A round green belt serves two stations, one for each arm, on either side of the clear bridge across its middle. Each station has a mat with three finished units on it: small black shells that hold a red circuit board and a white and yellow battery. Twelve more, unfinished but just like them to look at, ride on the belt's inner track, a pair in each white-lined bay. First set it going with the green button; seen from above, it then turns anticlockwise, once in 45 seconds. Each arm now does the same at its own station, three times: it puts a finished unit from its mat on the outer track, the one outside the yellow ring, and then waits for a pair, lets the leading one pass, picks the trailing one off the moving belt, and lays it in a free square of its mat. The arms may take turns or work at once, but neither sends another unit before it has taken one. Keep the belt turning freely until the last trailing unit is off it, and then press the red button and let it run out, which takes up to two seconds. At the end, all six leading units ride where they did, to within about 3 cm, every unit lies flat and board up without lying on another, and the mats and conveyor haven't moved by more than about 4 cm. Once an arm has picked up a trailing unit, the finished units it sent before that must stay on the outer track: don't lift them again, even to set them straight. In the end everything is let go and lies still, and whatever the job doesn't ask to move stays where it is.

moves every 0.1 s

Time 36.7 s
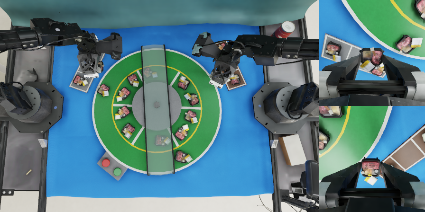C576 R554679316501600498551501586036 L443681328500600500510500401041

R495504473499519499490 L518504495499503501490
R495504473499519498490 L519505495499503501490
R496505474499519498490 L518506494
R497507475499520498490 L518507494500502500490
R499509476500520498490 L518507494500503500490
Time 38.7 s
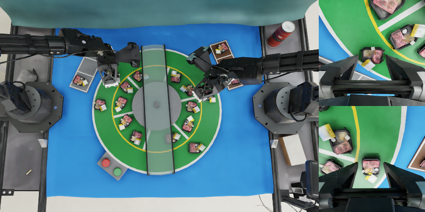C576 R545688305501600498583500555048 L456689323499600499522499402053

R497484500500503499500 L495483482500504500500
R495480487500512499500 L498483475500513501500
R491485474500517500509 L501489468500519501505
R488492466501518500509 L503494466500522501505
R487496463501519500505 L504495467500523501500
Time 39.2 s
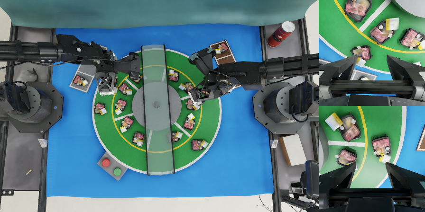C576 R542683298502600498593499537056 L457684314499600499506499400057

R487497466500518499500 L503493470500522501500
R492500478500511499500 L502493479500515500500
R493497485500510498500 L503491483500513499500
R493494487500510498500 L504489485500513499500
R493493487500510498500 L504489485500512499500
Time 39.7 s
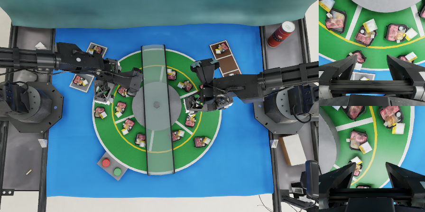C576 R536679288501600498599499514056 L458681304498600499481499402058

R494495488501507499500 L504490486500511499500
R496498493501505499500 L503492489500508499500
R497499495501505499500 L502493491500508499500
R497499496501507498500 L502494492500509499500
R497498496501507498500 L502494493500510499500
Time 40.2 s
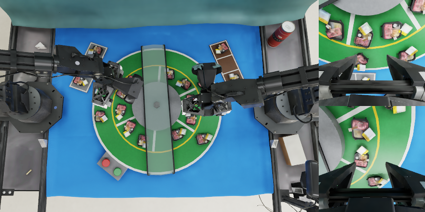C576 R534677284500600498600500502056 L459679301498600499469499405058

R497498496501507498500 L502494493500510499500
R497498496501507499500 L502494492500510499500
R499500497501505498500 L502495493500508499500
L501496494500505499500
R500503501 L501496496500503499500
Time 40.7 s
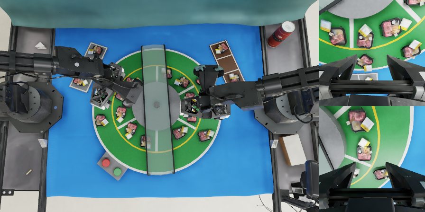C576 R533675282501600498600499494056 L459678300498600499461499408058

R501503502 L501497497
R501503502 L501497497
R501502501 L501497497
L501498497
L501498498
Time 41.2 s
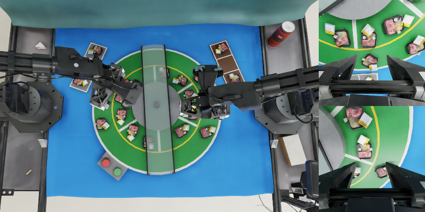C576 R533676283502600499600498494056 L459677299499600499460499408058

hold
hold
hold
hold
hold
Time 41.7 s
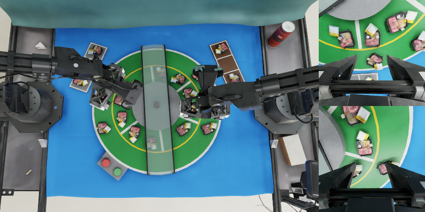C576 R533676283502600499600498494056 L459677299499600500459499409058

R500499505500496501500 L499501495500498500500
R502500510500492501500 L498501491500496500500
R500510515500489500500 L500510486500493500500
R500519520499487500500 L501521483500491501500
R499529519500487499500 L501533485500490502500
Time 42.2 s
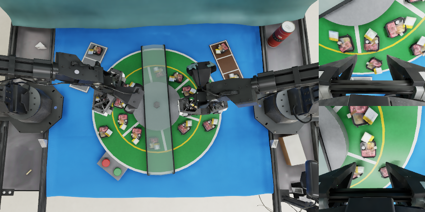C576 R532678286501600499600499508056 L461678295501600500466500406058

R499534514500487499500 L500540488500490502500
R503529510500490499500 L498536492500491502500
R506522509500494499500 L495528493500493503500
R506515509499496499500 L494520493500494503500
R506511509499496499500 L493514494500495503500
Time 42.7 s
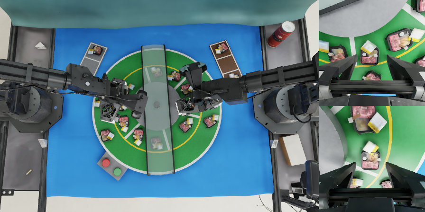C576 R531688289501600499597499523056 L463689291501600500477500403058

R506508508500496499500 L493511494500495503500
R505506508500496499500 L493510494500495503500
R505505508500496499496 L493509495500494502494
R505504508500496499500 L494509495500494502495
R505503508500497499460 L494507495500495502460
